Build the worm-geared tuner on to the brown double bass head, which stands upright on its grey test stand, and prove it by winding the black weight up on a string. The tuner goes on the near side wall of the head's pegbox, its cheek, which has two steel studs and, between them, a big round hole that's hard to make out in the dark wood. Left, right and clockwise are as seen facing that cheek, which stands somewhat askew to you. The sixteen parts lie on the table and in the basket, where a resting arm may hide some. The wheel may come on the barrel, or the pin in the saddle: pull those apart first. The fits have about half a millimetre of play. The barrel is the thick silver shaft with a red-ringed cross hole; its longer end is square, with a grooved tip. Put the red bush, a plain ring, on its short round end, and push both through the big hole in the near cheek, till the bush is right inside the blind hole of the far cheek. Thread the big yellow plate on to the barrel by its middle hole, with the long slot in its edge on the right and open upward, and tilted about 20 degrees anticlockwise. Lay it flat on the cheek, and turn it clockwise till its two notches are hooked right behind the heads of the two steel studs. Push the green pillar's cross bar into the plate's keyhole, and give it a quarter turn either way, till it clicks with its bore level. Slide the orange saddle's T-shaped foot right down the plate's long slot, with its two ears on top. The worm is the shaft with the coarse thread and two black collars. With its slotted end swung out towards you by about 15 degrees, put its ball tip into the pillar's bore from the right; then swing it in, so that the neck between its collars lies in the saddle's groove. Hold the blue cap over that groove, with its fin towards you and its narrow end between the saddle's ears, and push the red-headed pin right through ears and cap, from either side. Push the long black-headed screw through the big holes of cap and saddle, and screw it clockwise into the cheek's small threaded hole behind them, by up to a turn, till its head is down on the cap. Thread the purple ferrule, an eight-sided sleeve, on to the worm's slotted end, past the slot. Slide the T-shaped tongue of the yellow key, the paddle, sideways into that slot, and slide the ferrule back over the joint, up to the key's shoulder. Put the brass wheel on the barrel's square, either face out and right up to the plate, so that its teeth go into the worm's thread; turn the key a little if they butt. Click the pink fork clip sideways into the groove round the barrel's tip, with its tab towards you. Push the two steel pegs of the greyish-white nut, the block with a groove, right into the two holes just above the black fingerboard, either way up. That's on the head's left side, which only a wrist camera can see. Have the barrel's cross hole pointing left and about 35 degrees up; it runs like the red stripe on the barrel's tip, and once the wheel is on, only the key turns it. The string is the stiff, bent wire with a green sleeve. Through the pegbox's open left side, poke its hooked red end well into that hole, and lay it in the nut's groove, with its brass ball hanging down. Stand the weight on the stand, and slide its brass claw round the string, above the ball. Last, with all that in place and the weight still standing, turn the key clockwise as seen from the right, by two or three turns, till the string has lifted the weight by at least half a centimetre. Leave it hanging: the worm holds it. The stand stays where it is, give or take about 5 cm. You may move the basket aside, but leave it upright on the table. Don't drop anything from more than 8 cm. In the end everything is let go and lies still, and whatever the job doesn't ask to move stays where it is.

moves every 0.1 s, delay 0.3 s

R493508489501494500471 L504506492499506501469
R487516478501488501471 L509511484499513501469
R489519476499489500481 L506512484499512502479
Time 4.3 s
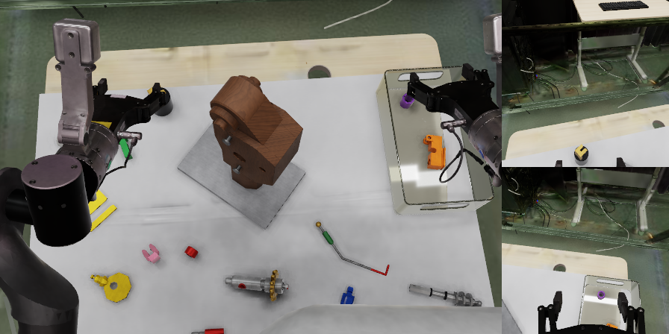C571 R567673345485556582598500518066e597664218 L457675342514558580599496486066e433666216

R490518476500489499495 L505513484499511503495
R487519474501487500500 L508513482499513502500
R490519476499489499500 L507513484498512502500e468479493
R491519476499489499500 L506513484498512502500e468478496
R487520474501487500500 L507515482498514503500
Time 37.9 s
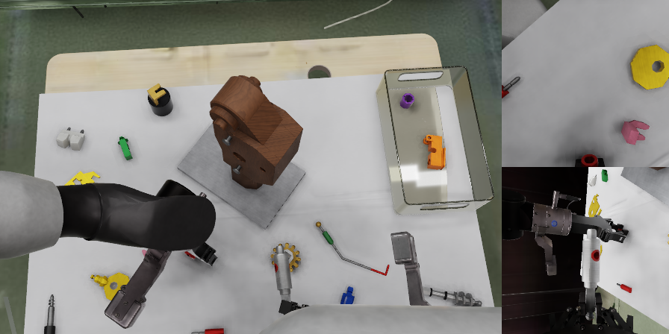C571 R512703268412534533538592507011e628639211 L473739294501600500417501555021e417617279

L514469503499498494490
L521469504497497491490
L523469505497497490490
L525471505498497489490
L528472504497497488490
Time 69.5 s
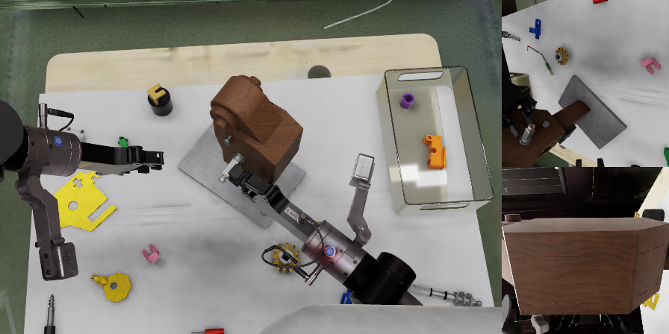C571 R496691313424501565498600497020e598663215 L461694318559579517420560497018e389605245

R527496478501503498500 L494505497496488501500
R526497477501503498500 L494506496496489501500
R516498487 L493507496494487501500
R506500496e500497492 L491508497493484501500
R502498502e497501496 L492508496494483501500
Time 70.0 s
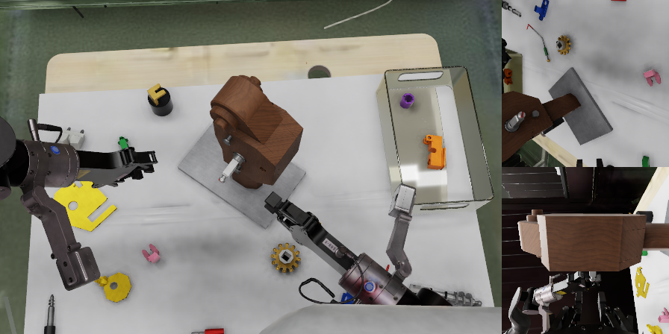C571 R509689302427502568501600498020e607657206 L458696317553581523422558475018e388605242

R501499502 L492508495494483501500
R501499502 L492508495493483501500
R501499502 L491508496493483501500
R501499502 L492508496493483501500
R501499502 L491509495493483501500
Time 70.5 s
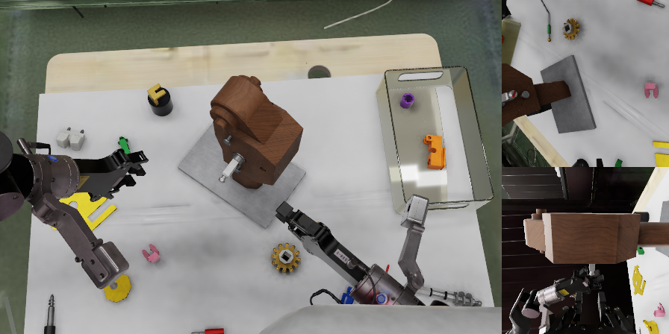C571 R511689300427502568501600498020e609655203 L453700316544585528434552445018e387605239

L492508495493483501500
L492508496493483501500
L492508496493483501500
L493508496493483501500
L493507497494484501500
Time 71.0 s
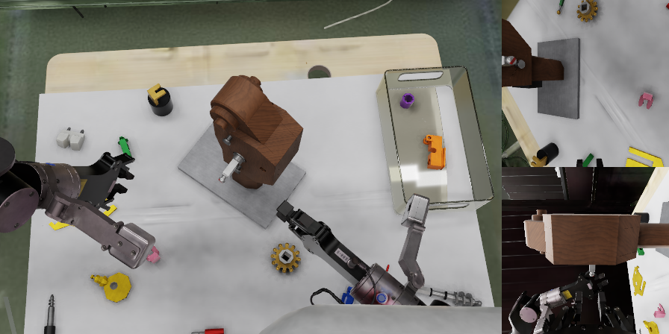C571 R511689301427502568501600498020e609655203 L448705315531590530459541419018e387605239

L494507497494484501500
L493508497493483501500
L494508496493483501500e502509503
L492507497494483502500e502509503
L492508496493483501500
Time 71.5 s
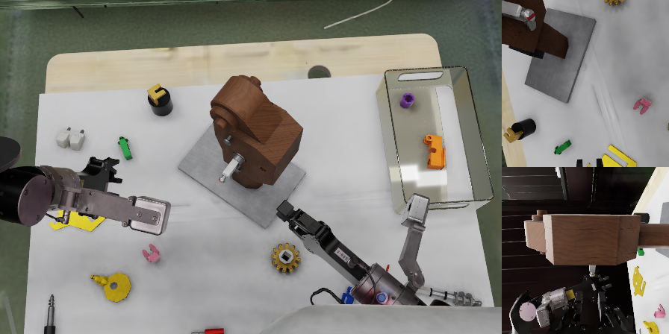C571 R511689301427502568501600498020e609655203 L444708314521594527484531406018e388606241

L492508498493483501500
L491508499494483501500
L492508498494483501500
L491508498494483501500
L492507498494483501500
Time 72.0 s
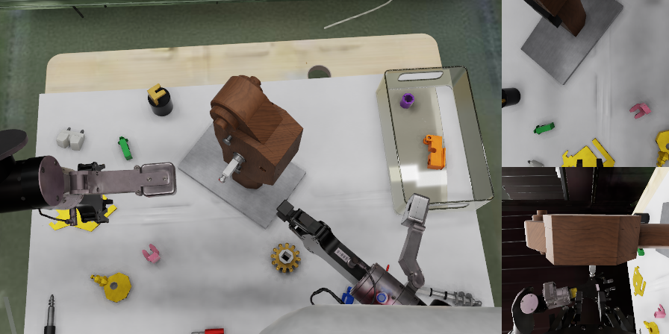C571 R511689301427502568501600498020e609655203 L439712312511597520517518403018e389610244

L491508498493482502500
L492508498493483502500
L492508499494483501500
L491508498494483501500
L490508498494483501500
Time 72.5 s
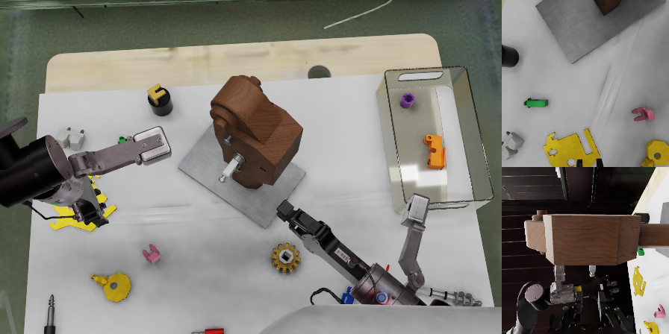C571 R511689301427502568501600498020e609655203 L435716311504599511545508411018e391613247

L494511499495488501500
L496512499497493501500
L499511498498496500500
L498509499499497500500
L498508499499497500500
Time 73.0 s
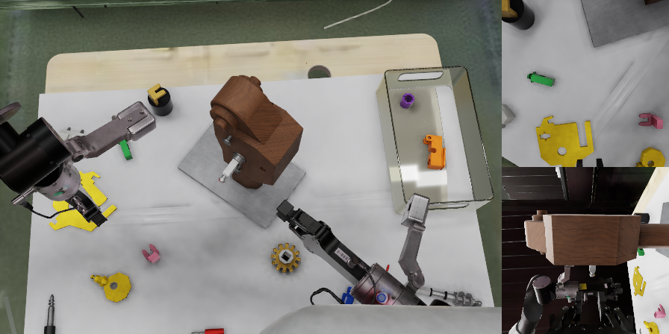C571 R511689301427502568501600498020e609655203 L432721310501600503565502424018e393617250

L499508499499497500500
L499508499499497500500
L499507499499497500500
L499504499e501498505
Le501496504
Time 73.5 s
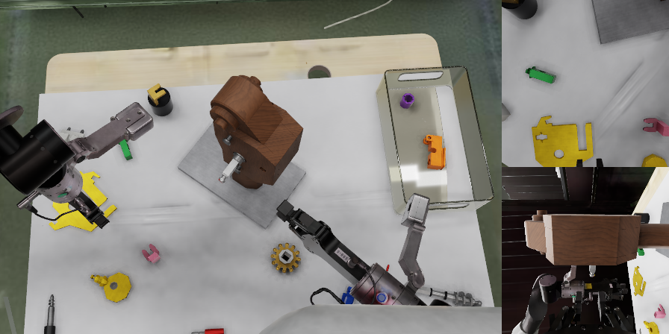C571 R511689301427502568501600498020e609655203 L431725310501600501569500428018e394620251

L498500501
hold
hold
hold
hold
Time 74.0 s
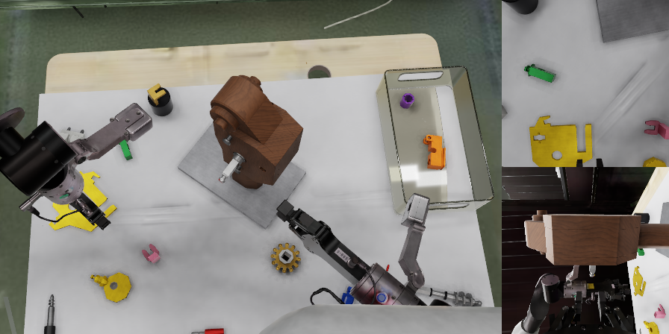C571 R511689301427502568501600498020e609655203 L431726310501600501570500429018e395620252

L500502500
L500505500
L500508499
L500509498499500500500
L500508497
L500508498
L500506498e502497506
L500506498499500500500e502497507
L499506500
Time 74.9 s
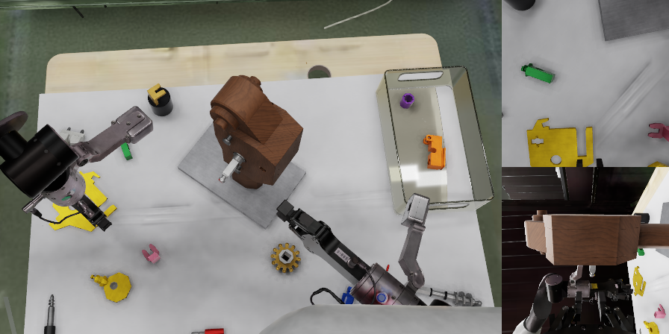C571 R511689301427502568501600498020e609655203 L431730309501600500570500429018e396621253

L500507500
L500508498499499500500
L499508498
L500508498
L500506499
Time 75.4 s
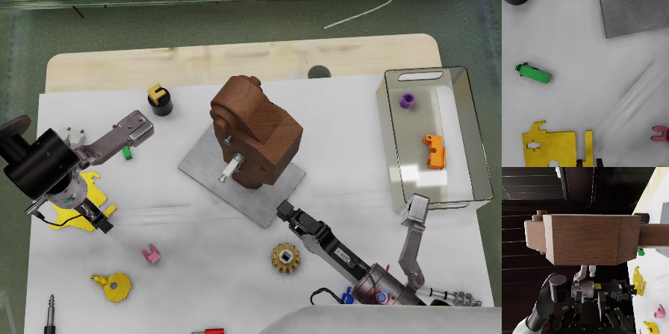C571 R511689301427502568501600498020e609655203 L430733309501600499571499429018e397621254

L501506498
L501507499e503498506
L501508498e503499507
L499507501
L500507500
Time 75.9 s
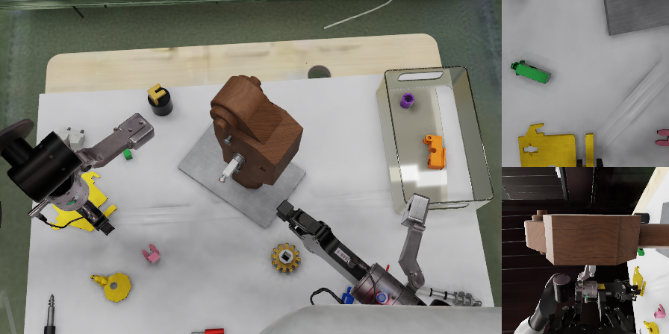C571 R511689301427502568501600498020e609655203 L431737308501600499571498430018e398622255

L500508499
L500506498
L500504498
L500504499
L500504499
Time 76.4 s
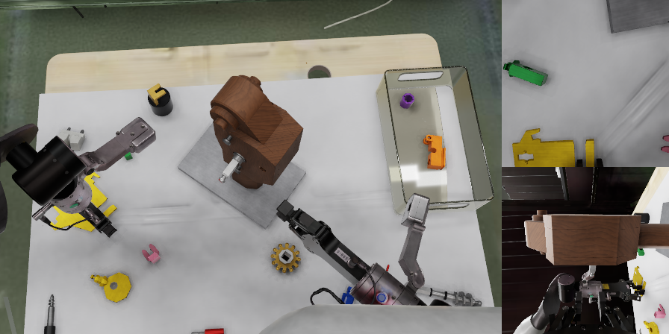C571 R511689301427502568501600498020e609655203 L430739309501600499571499429018e399623257

L501504499
L500503499
L500503499
L500504499
L500500500
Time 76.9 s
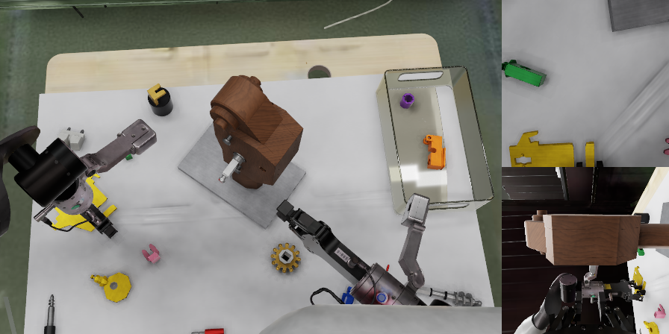C571 R511689301427502568501600498020e609655203 L431741309501600499571499429018e399624257

L500500500
hold
hold
L500500498
L500500496
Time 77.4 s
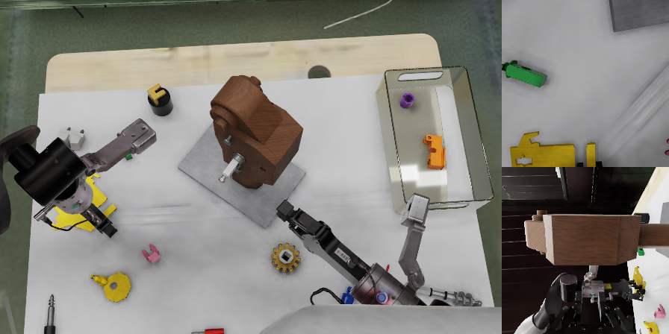C571 R511689301427502568501600498020e609655203 L430741309501600499571499430016e399624257

L500500496500500500484
L500500497499500500484
L501500498499500500490
L501500499500500500490
L500501499500500500490
hold
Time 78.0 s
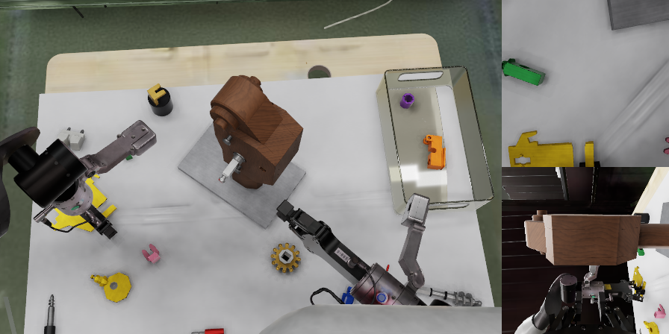C571 R511689301427502568501600498020e609654203 L430741308501600499571499429011e399623257

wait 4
R510503489498497499500 L501492499
R520507479497495498500 L502484499500500499490
R525510475497494497500 L502479502
R514506484498496499500 L511475502506498494490
R505503495 L520471501510496489490
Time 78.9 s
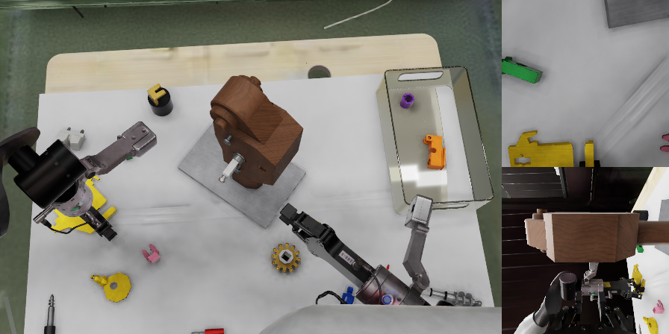C571 R516690296424505565503600496020e612652202 L431737307501600498571498429011e397622255

L512481499507497493490
L514485499507497492490
L522482499510496488490
L523479497511496486490
L524479496511496486490
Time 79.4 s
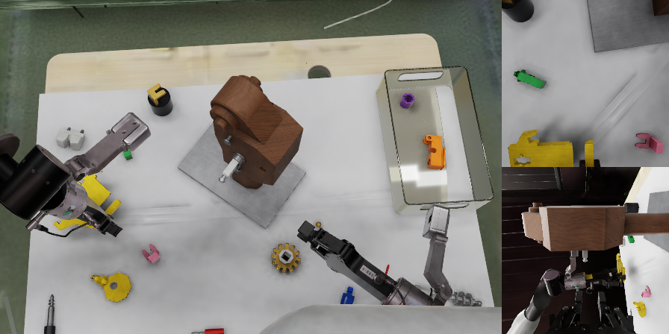C571 R518691294422506563503600495020e617648201 L439727308517598513574496433011e392616246

L524479496511495487490
L524479496511495487490
L524479495511496486490
L524479495511496486490
L523480495511495487490
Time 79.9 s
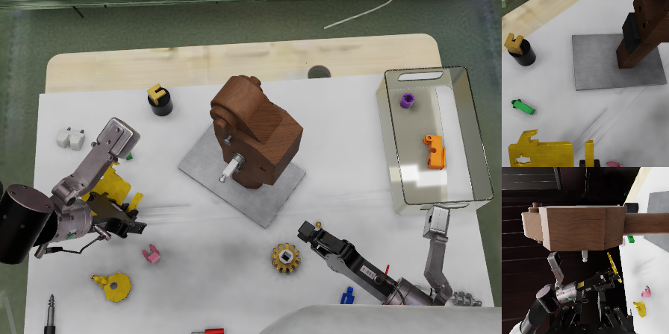C571 R518691294422506563503600495020e617648201 L451717307537587533578491438011e388612236

L524480495511495487490
L525480494510495486490
L525480494510496486490
L524481494510496487490
L525481495511496487490
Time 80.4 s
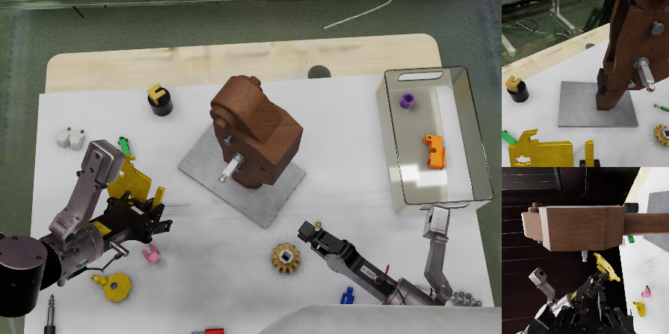C571 R518691294422506563503600495020e617648201 L464706306553565554580484442011e387610230

L527480494511496486490
L527480494510496485490
L527480494510496486490
L526481496510496486490
L525482496510496486490
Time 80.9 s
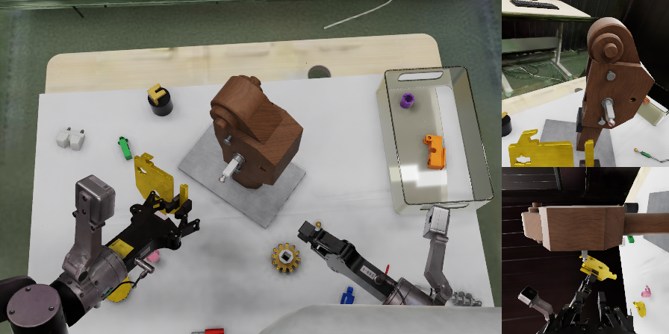C571 R518691294422506563503600495020e617648201 L477695305561537570579476444011e388615231

L522484496509496488490e510528500
L516490496506497492490e508521498
L513494500504498494490
L513494502503499496490
L513493502503499497490
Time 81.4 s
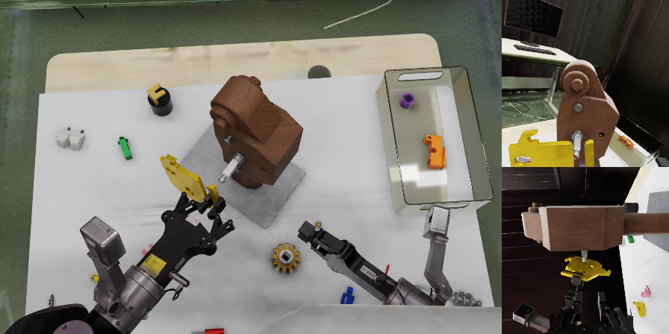C571 R518691294422506563503600495020e617648201 L489686303561510579577469445011e392626233

L511494502503499497490
L509495502502499497490
L507496502502499498490
L507496502502499498490
L507496502502499498490
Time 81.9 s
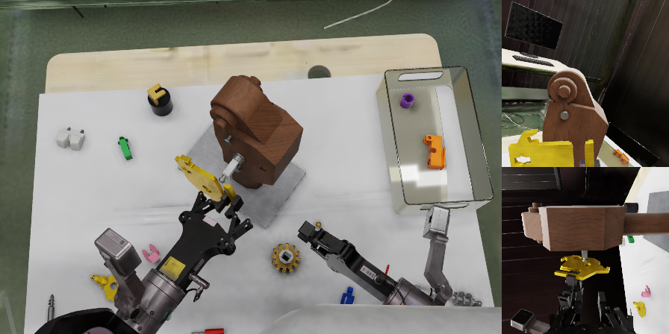C571 R518691294422506563503600495020e617648201 L494684303560505580576467445011e394632234

L507495502502499498490
L504497502
L501498502
L499498502
L500498502
